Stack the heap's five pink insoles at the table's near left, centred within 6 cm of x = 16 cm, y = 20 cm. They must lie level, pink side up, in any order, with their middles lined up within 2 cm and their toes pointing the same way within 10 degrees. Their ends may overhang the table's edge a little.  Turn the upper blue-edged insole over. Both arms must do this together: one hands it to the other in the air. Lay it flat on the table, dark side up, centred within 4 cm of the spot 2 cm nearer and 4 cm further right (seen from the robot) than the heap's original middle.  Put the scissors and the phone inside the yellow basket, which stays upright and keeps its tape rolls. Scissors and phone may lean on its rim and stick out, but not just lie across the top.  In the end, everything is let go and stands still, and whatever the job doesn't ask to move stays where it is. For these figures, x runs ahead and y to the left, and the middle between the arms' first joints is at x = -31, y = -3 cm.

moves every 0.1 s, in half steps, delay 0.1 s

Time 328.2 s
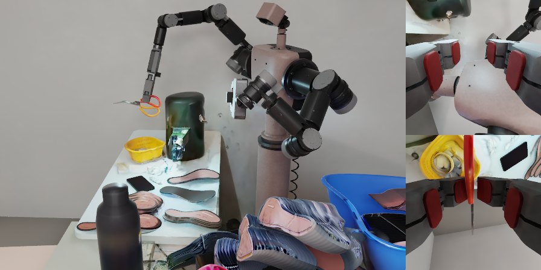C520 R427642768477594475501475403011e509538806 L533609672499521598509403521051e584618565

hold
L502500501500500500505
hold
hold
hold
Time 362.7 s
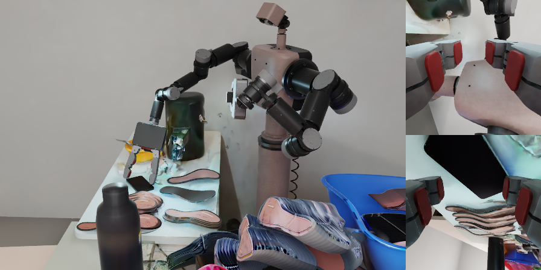C520 R425711686476583451596514476106e498602766 L533609672499521598509403521053e584618565

R484500486494510504500
R483500488494510504500e496500505
R483500488496510505500e490496511
R481496489495510502500e496498501 L500500500500500500506
R483498489496510505500e499500496
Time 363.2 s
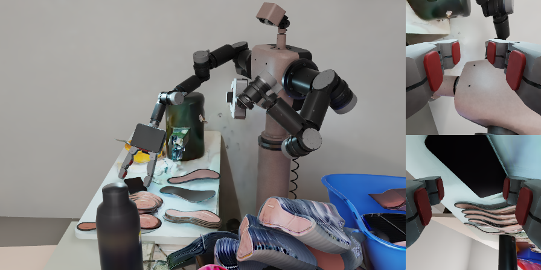C520 R420711682467580449593516466106e500605765 L533609672499521598509403521051e584618565

R484500492496510505500e503502492
R485498488494510504500e509504488 L500500500500500500505
R482500491496510505500e518508479 L500500500500500500505
R483498489496510505500e520510480
R479498492497508508500
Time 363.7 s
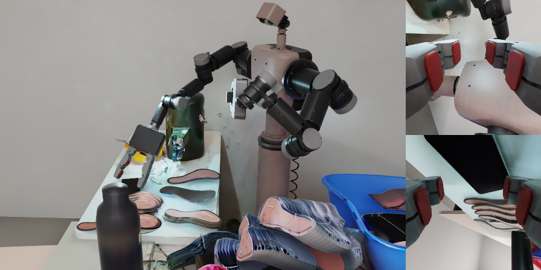C520 R414710680458576450588519456106e504608762 L533609672499521598509403521046e584618565

R488488493498506506500 L500500500500500500505
R497480497 L500500500500500500505
R499474502496508494500
R498472512491514488500
R492480527485526477500 L500500500500500500506
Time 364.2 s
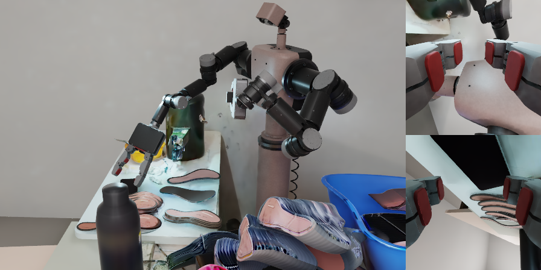C520 R413707681456575451585517450106e507607758 L533609672499521598509403521048e584618565

R488488538479536469500
R488492538481534472500
R488492532484528475500
R492504521491516484500 L500500500500500500507
R494516511498508495500
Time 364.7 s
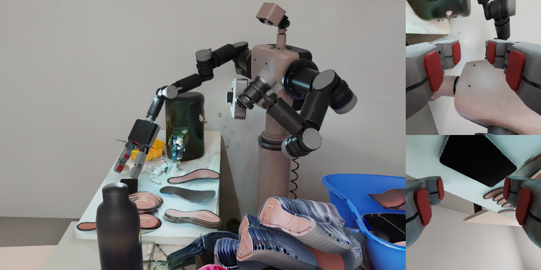C520 R410704689461578450568488428106e503603760 L533609672499521598509403521052e584618565

R498512506
hold
L500500500500500500506
hold
hold
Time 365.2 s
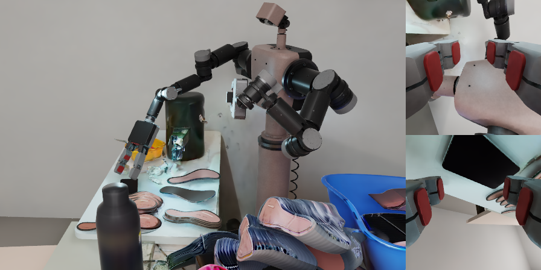C520 R410706690462578451566486426106e502604762 L533609672499521598509403521048e584618565

hold
L500500500500500500506
hold
hold
hold
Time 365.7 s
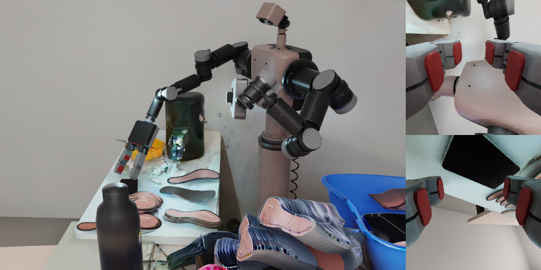C520 R410706690462578451566486426106e502604762 L533609672499521598509403521047e584618565

L500500500500500500507
hold
hold
hold
L500500500500500500505
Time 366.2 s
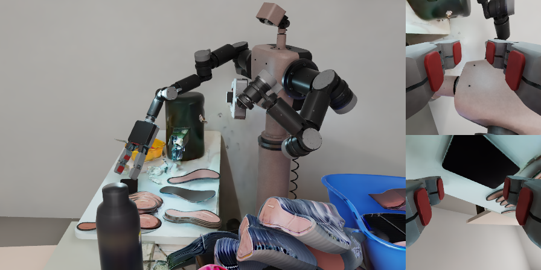C520 R410706690462578451566486426106e502604762 L533609672499521598509403521054e584618565

hold
hold
L500500500500500500505
hold
hold
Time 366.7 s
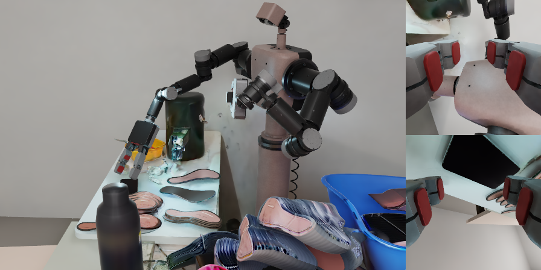C520 R410706690462578451566486426106e502604762 L533609672499521598509403521050e584618565

hold
L500500500500500500506
hold
hold
hold
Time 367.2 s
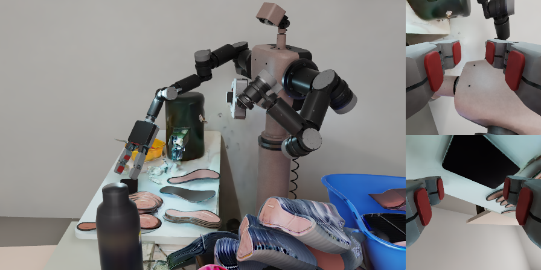C520 R410706690462578451566486426106e502604762 L533609672499521598509403521045e584618565

L500500500500500500507
hold
hold
hold
L500500500500500500506
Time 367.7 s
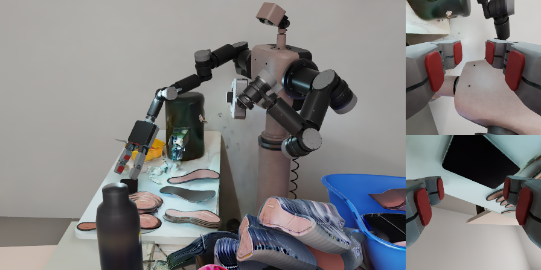C520 R410706690462578451566486426106e502604762 L533609672499521598509403521053e584618565

hold
hold
hold
L500500500500500500505
hold
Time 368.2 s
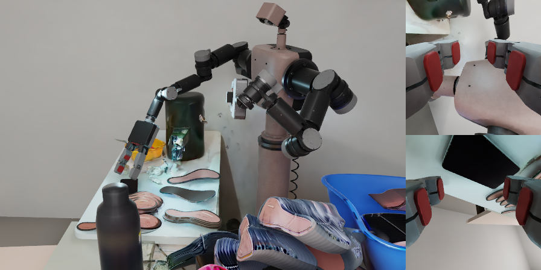C520 R410706690462578451566486426106e502604762 L533609672499521598509403521051e584618565

hold
L500500500500500500505
L500500500500500500505
hold
hold
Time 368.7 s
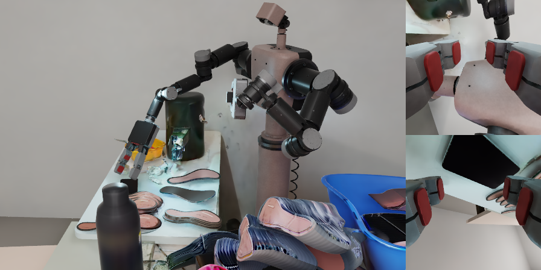C520 R410706690462578451566486426106e502604762 L533609672499521598509403521045e584618565

L500500500500500500506
L500500500500500500505
hold
hold
L500500500500500500506
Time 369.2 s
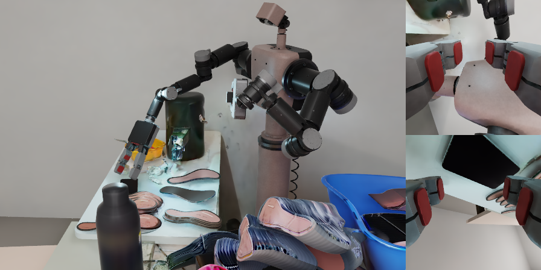C520 R410706690462578451566486426106e502604762 L533609672499521598509403521050e584618565

hold
hold
hold
L500500500500500500507
hold
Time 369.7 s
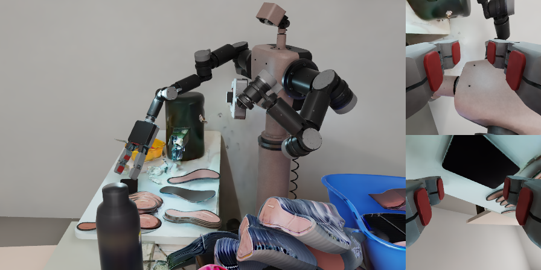C520 R410706690462578451566486426106e502604762 L533609672499521598509403521052e584618565

hold
hold
L500500500500500500507
hold
hold
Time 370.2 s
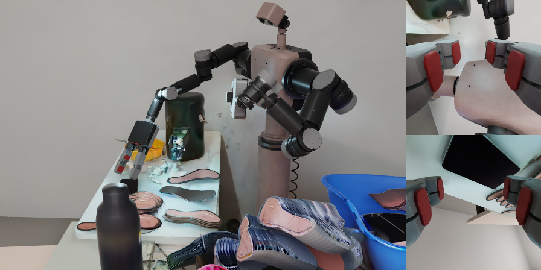C520 R410706690462578451566486426106e502604762 L533609672499521598509403521046e584618565

hold
L500500500500500500506
hold
hold
L500500500500500500505
